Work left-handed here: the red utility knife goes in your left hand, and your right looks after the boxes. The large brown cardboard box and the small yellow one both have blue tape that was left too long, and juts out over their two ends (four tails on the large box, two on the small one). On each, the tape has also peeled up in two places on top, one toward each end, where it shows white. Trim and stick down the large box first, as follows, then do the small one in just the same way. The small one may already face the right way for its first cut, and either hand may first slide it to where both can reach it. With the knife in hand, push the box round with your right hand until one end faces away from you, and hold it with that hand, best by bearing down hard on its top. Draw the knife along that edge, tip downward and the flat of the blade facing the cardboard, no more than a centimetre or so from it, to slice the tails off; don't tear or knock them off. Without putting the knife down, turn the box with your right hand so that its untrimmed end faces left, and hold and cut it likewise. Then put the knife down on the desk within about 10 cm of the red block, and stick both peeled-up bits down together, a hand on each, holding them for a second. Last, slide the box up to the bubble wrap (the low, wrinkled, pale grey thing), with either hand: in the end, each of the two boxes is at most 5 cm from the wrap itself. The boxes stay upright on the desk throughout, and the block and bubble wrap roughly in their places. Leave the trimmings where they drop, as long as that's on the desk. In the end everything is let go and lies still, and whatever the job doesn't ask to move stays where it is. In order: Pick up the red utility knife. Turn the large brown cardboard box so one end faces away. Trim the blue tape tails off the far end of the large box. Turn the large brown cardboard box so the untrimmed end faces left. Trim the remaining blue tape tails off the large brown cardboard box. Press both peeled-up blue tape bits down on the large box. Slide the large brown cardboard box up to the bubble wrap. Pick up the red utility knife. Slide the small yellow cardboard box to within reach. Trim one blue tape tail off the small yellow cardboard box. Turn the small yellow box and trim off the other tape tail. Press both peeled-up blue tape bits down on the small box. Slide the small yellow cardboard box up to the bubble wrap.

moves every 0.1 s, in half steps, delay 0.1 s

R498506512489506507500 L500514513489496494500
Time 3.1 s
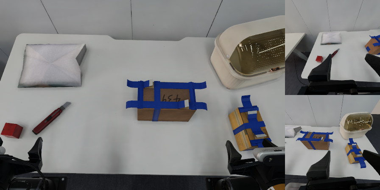C564 R573640281495552585600501505100 L414636282496549587600505502099

R498512524477510515500 L501528527479494488500
R496526553455524528495 L503562551456484478500
R491532578439534538495 L506584572440476467500
R476536596438534532493 L511600578432462453494
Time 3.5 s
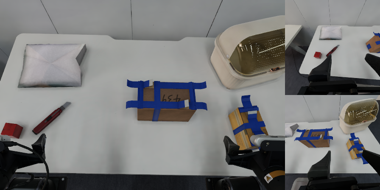C564 R572644285496567574599510496097 L414643286496564577600499506099

R475522575461522523495 L511568553458468463494
R464526586462520513500 L514570550456460459500
R440536590463506498500 L513570557456446446500
R412548593464492491500 L515572571456428434500
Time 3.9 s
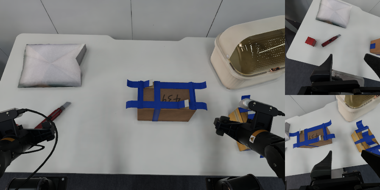C564 R567650298494586551596519479091 L416657295499586551594483530094

R387554576474480484492 L506562575465414428494
R375554559481474482492 L501560572470408429494
R383558539488474483493 L488562565473402432495
R396562527494476485500 L480562563473400435500
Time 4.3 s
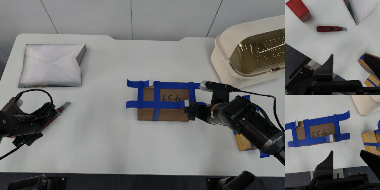C564 R548661309497595532599507487083 L417670304515594531558466574088

R431570516499484489500 L466564558475396439500
R454576512502490494500 L458562556477394443500
R478572508503496497500 L447564547477392446494
R492568504 L439566541477390448494
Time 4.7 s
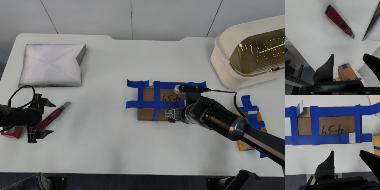C564 R537672312500595530600501496081 L412681312530591528495472596085

R497548503 L435566530478394454495
R497532503 L434564521479398460500
R500516503 L446550513484420469500
R500508503 L458536510488440477500
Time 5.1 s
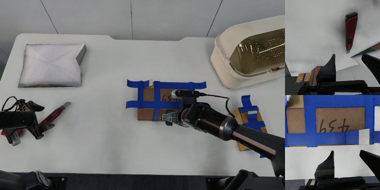C564 R536680312500595531600501496081 L403692315533588535438492578079

R502506501 L477520507493466487500
R502506501 L488510506498484493500
R502506501 L493504505500492497500
R503506500 L495502503
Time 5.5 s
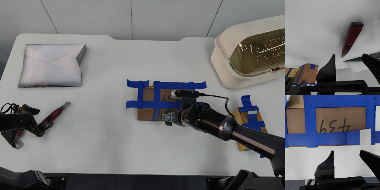C564 R536680312500595531600501496081 L400696316533587538424500565079

R503504500 L496502505
L497502503
L497502503
hold
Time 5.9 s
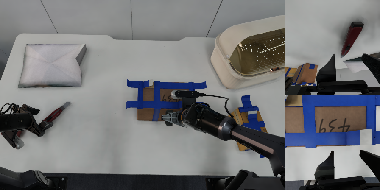C564 R536680312501595531600501496081 L399696316533587538423501564079

hold
hold
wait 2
L497506500
L495514503500498500500
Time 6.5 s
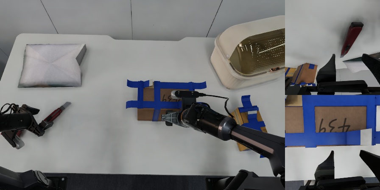C564 R536680312501595531600501496081 L399696316533587538423501563079

L492530507500494500500
L491538508500494500500
L492532507
L496528505502498501500
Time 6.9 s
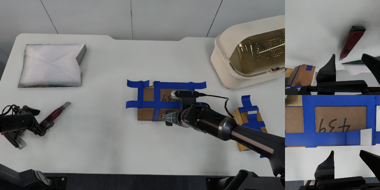C564 R536680312501595531600501496081 L398701317532587539421502561079

L497524503
L499522502
L500520500500498500500
L501516498
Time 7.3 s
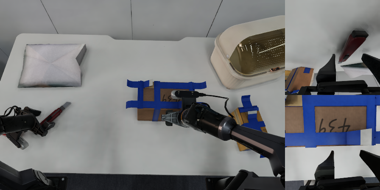C564 R536680312501595531600501496081 L397705318531586540420501560079

L503516497
L504516495
L505516494
L505512494
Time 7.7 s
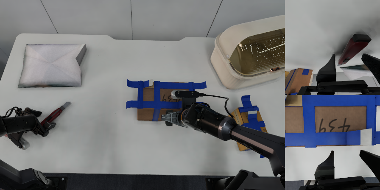C564 R536680312501595531600501496081 L397708318530586540419501559079

L505508494497502500500
L506508489
L506508489
L505508491
L506508489
L505508491
L505508491
L505508491
L505508491
L505508491497500500460
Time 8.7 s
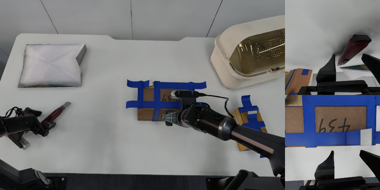C564 R536680312501595531600501496081 L396708319530586541419500559079

L505508491497500500460
L503506493497502500460
L502506491497502500460
L502506491497500500468
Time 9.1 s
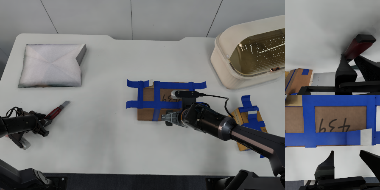C564 R536680312501595531600501496081 L397708319530586541419500559030

L502506491496500499472
L505506491496500499472
L503506493496500499472
L502506491
L503506493
L503506493
L502506491
L503506493
L502504494
L503506493
L503506493
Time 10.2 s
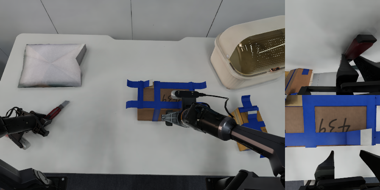C564 R536680312501595531600501496081 L397708319530586541419500559029

L502494494
L502482494
R500508503 L504456495499502502490
R501516506 L503430503502506504490
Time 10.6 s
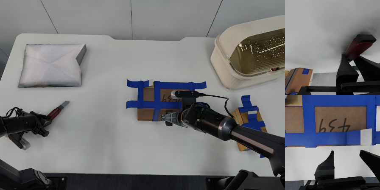C564 R536681312501595531600500496081 L397707318531587539419502559028

R501524514502498501500 L510414523510520510490
R502528523503496500500 L520410539516532515490
R508520535504488501500 L531412561524550524490
R513510544506480499500 L536416573526562531490
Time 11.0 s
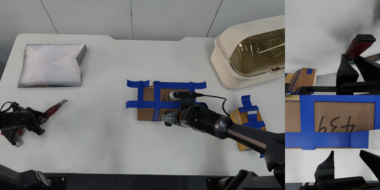C564 R536684314500595531600501499081 L397698319527589537426494567028

R520504552508466499500 L540418581529570537490
R522500556510456500500 L543418584530574540490
R518498564513448503500 L546416586531574541490
R513496567515444504500 L548414587533572542490
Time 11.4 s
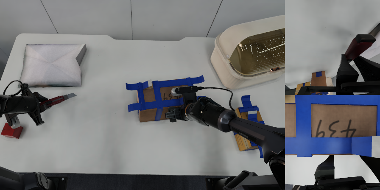C564 R540686321494594533599500517081 L402688331524589539459473587028

R506494572516444505500 L550414587533568542490
R502490577516444505500 L555414585533566542490
R496486582518446507500 L557412585534564540490
R492484583519446508500 L560412585534562540490
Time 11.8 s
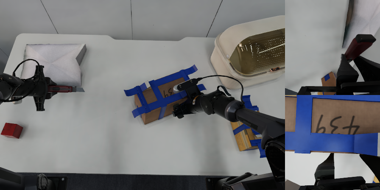C564 R542688329482593532588502547081 L411679344521588543502456590028

R489484584518446509500 L564412580534558538490
R484484580518444509500 L566414577534556538490
R479484573515444510500 L569418574532552536490
R476486568512444510500 L573420572534552535490
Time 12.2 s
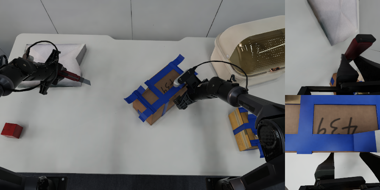C564 R541687341467589530570501571081 L421669357519584550539447575028

R470486563510444510500 L576420569535550533490
R465486559508444512500 L578418566535548533490
R460486555507446513500 L581416563535546533490
R455486549506446515500 L583416559535544530490
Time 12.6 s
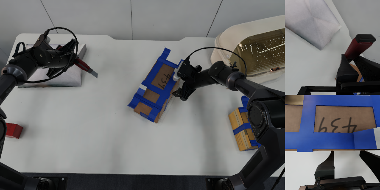C564 R537687352455587523545500589081 L433661368519580557567446552028

R450486542504446514500 L585416554535542530490
R446486538503446515500 L588414550536540529490
R440486526500454513500 L592412546537540527490
R436486518500462510500 L593410541539540529490
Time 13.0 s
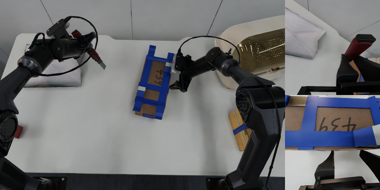C564 R531688360445583510518500598081 L447653376521574564584453526028

R445484504499476507500 L592408536540538527490
R454482496499486507500 L593406531540536524490
R482476491498492506500 L592406526538534523490
R506470489498494506500 L589406520539532521490
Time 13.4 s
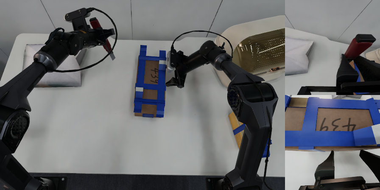C564 R526687363443582505507499600081 L462644382526566571593464499028

R516466490498494506500 L571418514533524516490
R523464493498496506500 L552428509527518511490
R518466499 L529442505519510505490
R512470504 L513452503514506501490
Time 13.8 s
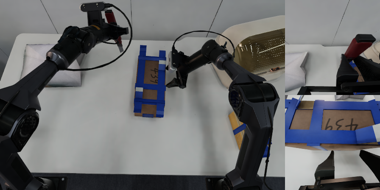C564 R527686360442581501504502600081 L473638385529559575595474483028

R505474504 L506456502511502499490
R502476504 L506456502510502498490
R502476504 L506456499510502498490
R502476504 L506456499510502498490
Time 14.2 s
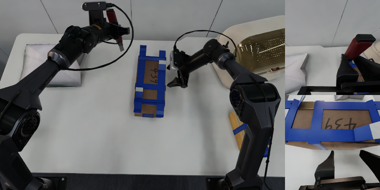C564 R528685361442581501505503600081 L473637385530559575595476481028

R502480504 L504462498507502498490
R503488503 L504468498507502498490
R502494501 L503476497
L500488497
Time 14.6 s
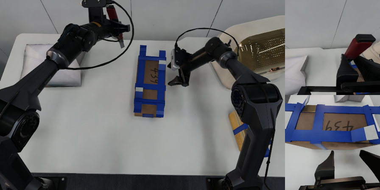C564 R528683361441581501504501600081 L474633386531556577595476480028

hold
hold
hold
hold
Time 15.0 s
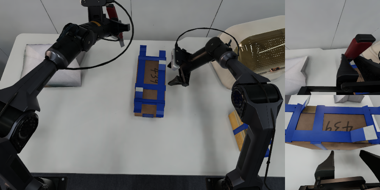C564 R528683361441581501504501600081 L474632385531555577595476479028

R502486501503502500500
R504470501506504499500
R508436499511510499500
R513414497513516497500
R509412495499536502500
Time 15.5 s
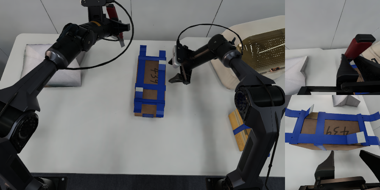C564 R528675361440580506506496600081 L474632385531555577595476479028

R505420494487552507500
R494444488461576517500
R487462484441592525500
R478474482429600530505
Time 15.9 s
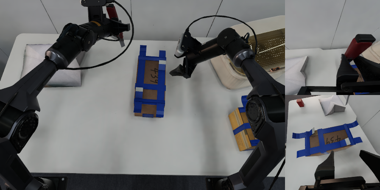C564 R529660360440578516535508593081 L474632385531555577595476479028

R471478482424604534505
R468480482421602537505
R468482482421602537500
R469488480419600537500
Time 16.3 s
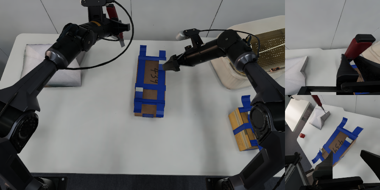C564 R526655356437575519573549547086 L474632385531555577595476479028

R471492482417600536500
R471500482415598535505 L504502498
R470504483413596535505 L508502499
R471512482411594534505 L532502495
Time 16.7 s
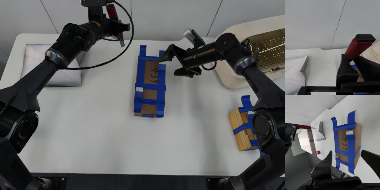C564 R521653353434572521568569476090 L474632385531555577595476479028

R473514483411594534500 L554504490502500501490
R473520483411594531500 L584506485503500503490
R473522483409592529500 L599514482505500504490
R473528483411588528505 L605518482
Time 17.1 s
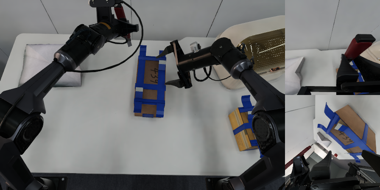C564 R517655349432571520528550418094 L483631384532553579595476478028

R473532483413584525505 L605520482503498505490
R469540488431566519500 L602520482503496505490
R468550492447550514500 L599520482503494505490
R467562496469528506500 L596518483503494505490
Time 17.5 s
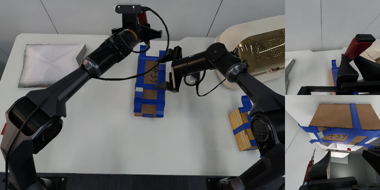C564 R513658346431570518484510402098 L502632380532550581595478476028

R467572499483514502500 L596518483503494505490
R472572500491506498500 L591518483503494505490
R477570500495504496500 L586518482505494507490
R488568496495502493500 L563516486502494507490
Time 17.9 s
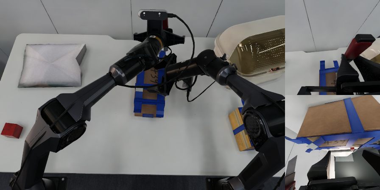C564 R508666346431570518475500403098 L519633377531547583595479476028

R498566490493500492500 L543516491502494507490
R506568487490500490500 L517514498499494507490
R509572482489498488500 L502512501498496506490
R511576480489498486500 L494512501498496506490
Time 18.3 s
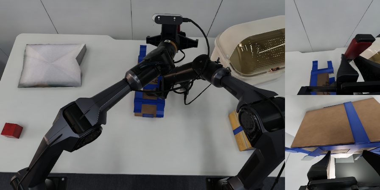C564 R508672346432572517475500403098 L528634376530546584595480476028

R516588474485498483500 L494512501499496504490
R517590473485498483500 L494512501499496504490
R517592473483498483500 L494512501499496504490
R517590473484498485500 L496512499
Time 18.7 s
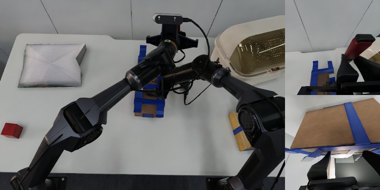C564 R508672346432572517475500403098 L527634376530546584595481476028

R517590473484498485500 L498510499
R517590473484498485500 L500506497
R517588473484498485500 L501506498
R517588473484498485500 L501506498
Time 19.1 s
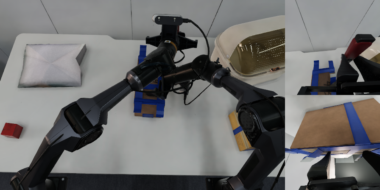C564 R507673346432572517475500403098 L527635376528546584596482478028

R517588473484498485500
R517590473484498485500
R517590473484498485500
R517588473484498485500
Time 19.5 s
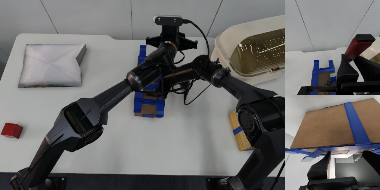C564 R507673346432572517475500403098 L527635376528547584596483478028

R517588473484498485500
R518596471484498482500 L501506506
R521602468482498481500 L498512512
R526618462479496478500 L498528519
R531632458476496476500 L497540526
R534640455473496473500 L493548525
R532632457476496473500 L494532521
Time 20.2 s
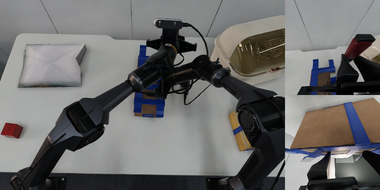C564 R507673346432572517475500403098 L527641377528548584596483478028

R536640452474494471500 L492532517
R536640452476494473500 L493514512
R536638452476494473500 L497502507
R536640452475494474500 L499488507
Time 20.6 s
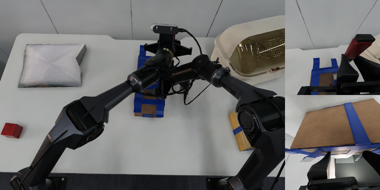C564 R507673346433572517475500403098 L526648379526548583596484479028

R536638452475494474500 L499482507
R535638451475494474500 L498482506
R533638450475494474500 L498484506
R533638450475494474500 L499486504
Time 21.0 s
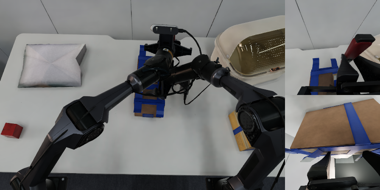C564 R507673346433572517475500403098 L526648379527548584596484478028

R535638451475494474500 L497488503
R535638451475494474500 L499492502
R535638451475494474500 L500492500
R533638450475494474500 L501494498
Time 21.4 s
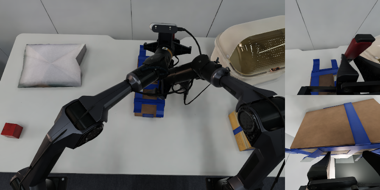C564 R507673346433572517475500403098 L525647380527547584596483478028

R533638450475494474500
R533638450475494474500
R500500500500500500500 L500500500
hold
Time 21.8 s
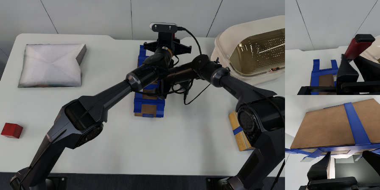C564 R507672346433572517475500403098 L525646380528547584596483478028

R505528491494498495500
R506530492495498493500
R506530492495500493500
R508538491493498492500
R510548488492498491500
R515564481489498488500 L503502500
R521582474484496485500 L503502500
R526600467482496481500 L503504500
R531616461478494477500 L503508500
R534620458476494476500 L500510500
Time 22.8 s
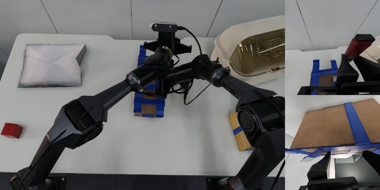C564 R507673346433572517476500403098 L525646380528546584596483478028

R535624456476494476500 L496510499
R534616458478494477500 L486512501500498503490
R534614458479494478500 L475514503
R534614458479494478500 L465514508499496507490
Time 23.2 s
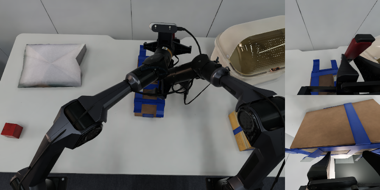C564 R507673346433572516476500403098 L525646379528546584596483478028

R534614458479494478500 L463514511498494509490
R534614458479494478500 L460514514498490509490
R534614458479494478500 L457516514498490512490
R534614458479494478500 L449518513498490512490
